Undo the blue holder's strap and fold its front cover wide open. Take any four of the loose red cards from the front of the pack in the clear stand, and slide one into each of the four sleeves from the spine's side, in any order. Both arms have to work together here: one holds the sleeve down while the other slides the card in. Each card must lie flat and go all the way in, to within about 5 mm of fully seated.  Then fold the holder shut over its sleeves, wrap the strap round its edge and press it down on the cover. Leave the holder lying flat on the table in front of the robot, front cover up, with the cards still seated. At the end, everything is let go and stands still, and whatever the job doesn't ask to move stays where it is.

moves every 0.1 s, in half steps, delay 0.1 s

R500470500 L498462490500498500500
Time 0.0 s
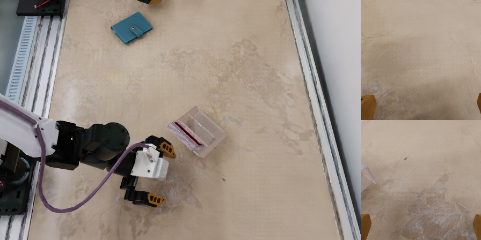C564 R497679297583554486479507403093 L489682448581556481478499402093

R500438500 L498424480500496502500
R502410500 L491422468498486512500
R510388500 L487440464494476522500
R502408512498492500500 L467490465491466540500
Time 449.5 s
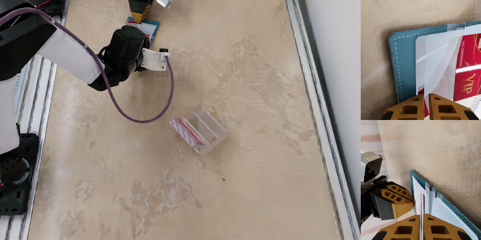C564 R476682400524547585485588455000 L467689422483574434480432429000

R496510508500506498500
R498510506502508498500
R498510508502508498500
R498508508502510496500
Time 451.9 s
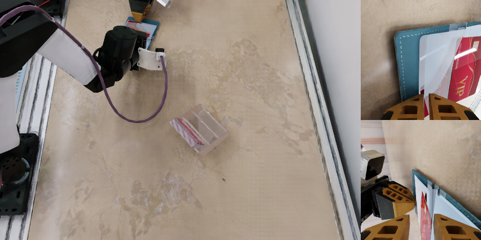C564 R474682401528544585486590458020 L467689423483574435480433429000

R489478468482500504500
R496474478468502505500
R496476484458500507500
R498476488452500507500
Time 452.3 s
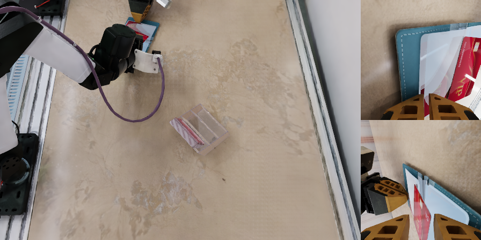C564 R472683397525555580480583449020 L467689422483574434480432429000

R492480490450498507500
R488478494452496507500
R484474494452496507500
R484474494452494509500
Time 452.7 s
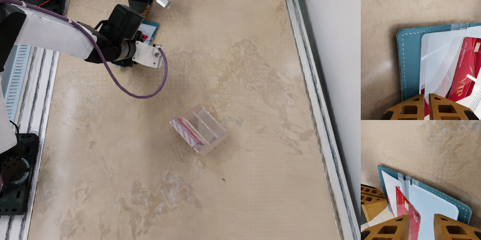C564 R470685397519576562474564428020 L467689422483574435480432429000

R488478492450496509500
R492490486446498511500
R490496480444500513500
R488494478444500513500
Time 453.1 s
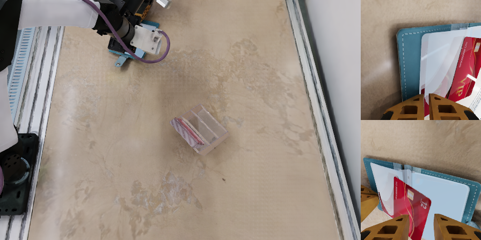C564 R468683399511590541472542414020 L467689422483574435480432429000

R492488476460500507500
R496486474476502504500
R500482476490502500500
R510476492500500496500
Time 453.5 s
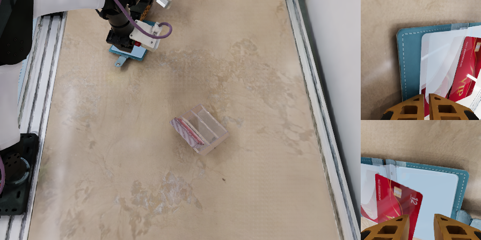C564 R465684397504597522471522407020 L467689422483574435480432429000

R516474504506500492500
R518472508508500492500
R520472508508500492500
R520472508508500490500
R520472508508500490500
R520472508508500492500
R520472508508500492500
R520472508508500490500
R518472508508500490500
R520472508508500490500
R520472508508500492500
R520472508508500492500
R520472508508500490500
R520472508508500490500
R520472508508500492500
R520472508508500492500
R520472508508500490500
R520472508508500490500
R520472508508500490500
R518472508508500492500
R520472508508500490500
R518474508508500492500
R518474508508500492500
R518474508508500492500
R518474508508500492500
R530472509510506488500 L500504500
R538472511512510484500 L502508500
R542472513512512482500 L500508500
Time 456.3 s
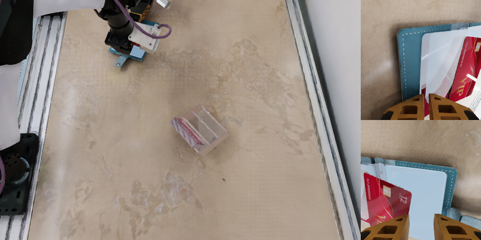C564 R465685396504598520471520407020 L467689422483574435480432429000

R542472515514514484500 L498510500
R536478515510512488500 L498510498
R530482515506510494500 L498510500
R526484522506508494500 L500506500
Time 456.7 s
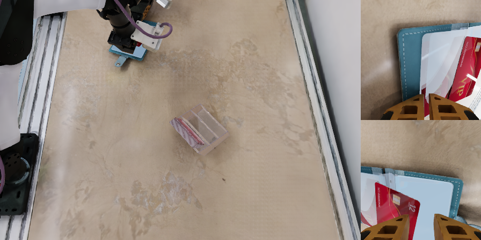C564 R468684397508597522470523407020 L467689422482574435480432429000

R526486526506508496500 L500502500
R520500524502508498500
R514510520500508500500
R508512512498506502500
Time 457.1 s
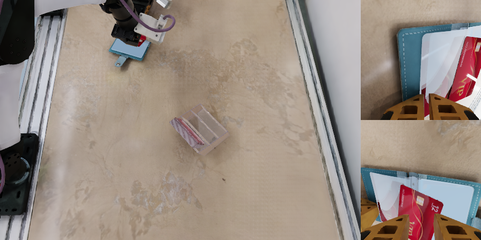C564 R471681401511596526470528409020 L467689422482574435480432429000

R508508510498506502500
R508506514498506502500
R506506514498506500500
R502508508
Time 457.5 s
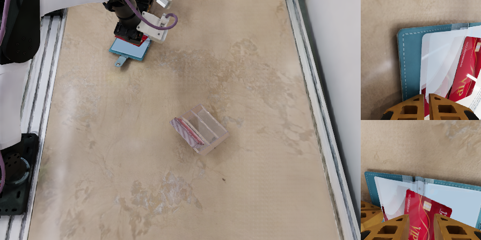C564 R473681403512596525469528409020 L467689422482574435480432429000

R498508504
R498506506500504502500
R500504508502502502500
R500504508
R500504508
R500504508
R500504508
R500504508
R500504508
R498502508
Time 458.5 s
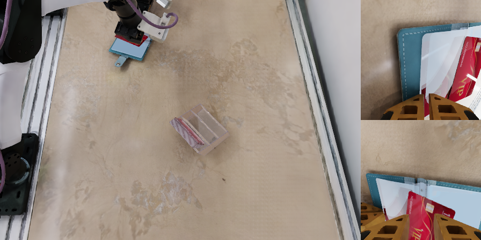C564 R473682403512596525469527409020 L467689422482574435480432429000

R498500506
R498498506
R498498504
R496500504
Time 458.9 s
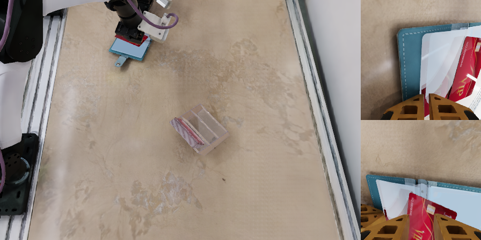C564 R473682404512596525468527409020 L467689422482574435480432429000

R496500504
R496500504
R496500504
R496500504
R496500504
R496500504
R496500504
R496500504
R496500504
R496500504
R496500502
R496500504
R496500502
R496500502
R496506492502498502500
R496510482504496504500
R493518468502496508500
R493518462502496508500
R499504472504496504500
R500494478506496502500
